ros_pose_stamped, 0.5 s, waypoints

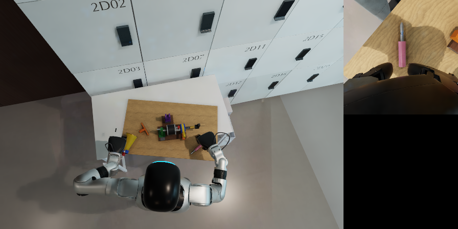R 264 -180 43, -11 14 -98, 73 69 2, 22, tips -27 71 135, -27 99 127, -55 42 57. L 217 255 65, 12 -4 -99, 96 -25 13, 12, tips 24 72 126, 29 93 125, 56 43 50. Camera -14 -21 1181, 36 2 -93, 8 -100 1
right_pose: {position: {x: 0.2639, y: -0.1797, z: 0.0429}, orientation: {x: -0.393, y: -0.915, z: -0.043, w: 0.078}}
right_gripper: {position: 0.0222}
right_thumb: {thumb_x: -0.0265, thumb_y: 0.0706, thumb_z: 0.1346}
right_index: {index_x: -0.0266, index_y: 0.0989, index_z: 0.1266}
right_middle: {middle_x: -0.0554, middle_y: 0.0418, middle_z: 0.0567}
left_pose: {position: {x: 0.2172, y: 0.2547, z: 0.0653}, orientation: {x: 0.791, y: 0.609, z: 0.036, w: 0.052}}
left_gripper: {position: 0.0122}
left_thumb: {thumb_x: 0.0240, thumb_y: 0.0718, thumb_z: 0.1264}
left_index: {index_x: 0.0291, index_y: 0.0931, index_z: 0.1249}
left_middle: {middle_x: 0.0563, middle_y: 0.0426, middle_z: 0.0500}

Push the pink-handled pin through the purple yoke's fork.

right_pose: {position: {x: 0.2629, y: -0.1729, z: 0.0146}, orientation: {x: -0.387, y: -0.918, z: -0.044, w: 0.075}}
right_gripper: {position: 0.0277}
right_index: {index_x: -0.0265, index_y: 0.0985, index_z: 0.1265}
left_pose: {position: {x: 0.2172, y: 0.2547, z: 0.0652}, orientation: {x: 0.791, y: 0.609, z: 0.036, w: 0.052}}
left_gripper: {position: 0.0000}
left_thumb: {thumb_x: 0.0239, thumb_y: 0.0720, thumb_z: 0.1264}
